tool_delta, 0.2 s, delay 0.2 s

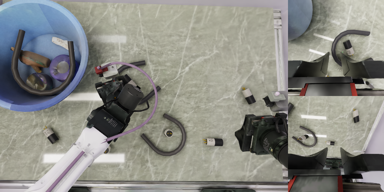R 314 523 -55, -3 91 41, 100 0 7, 47. L -85 651 84, -22 72 66, 95 0 31, 42. Camera 701, 3 99 10, 100 -3 0

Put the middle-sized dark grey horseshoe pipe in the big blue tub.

R500500500500500500501 L488495527503499499501
